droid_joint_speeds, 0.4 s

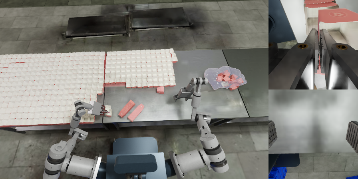R joints -61 80 118 -105 19 141 -2, 445 -417 128, -4 -1 -100, -1 -100 1, 81. L joints 49 94 -83 -116 -46 124 -140, 367 234 131, 8 -37 -92, 98 -15 15, 2. Camera 27 0 1256, 43 -1 -90, -4 -100 -1

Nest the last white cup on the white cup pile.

[0.00, 0.00, 0.00, 0.00, 0.00, 0.00, 0.00, 0.00, 0.06, 0.02, 0.06, -0.04, 0.05, -0.01, 0.01, 0.96]
